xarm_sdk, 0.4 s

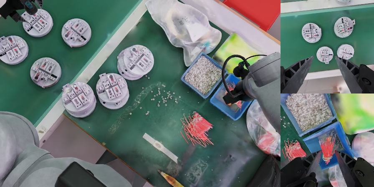R 471 -147 70, 1 0 -100, 89 -45 0, 35. L 272 518 152, 1 -1 -100, -99 11 -1, 59. Camera 149 -3 965, 15 12 -98, 61 -79 0
right.set_servo_cartesian([470.7, -146.8, 70.3, 179.7, -0.1, 63.5])
right.set_gripper_position(361)
left.set_servo_cartesian([271.7, 518.5, 151.7, -179.4, -0.4, -96.4])
left.set_gripper_position(607)

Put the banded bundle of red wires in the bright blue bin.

right.set_servo_cartesian([470.2, -144.2, 32.0, 180.0, 0.2, 63.7])
right.set_gripper_position(0)
left.set_servo_cartesian([271.7, 518.5, 151.4, -179.3, -0.4, -96.4])
left.set_gripper_position(614)
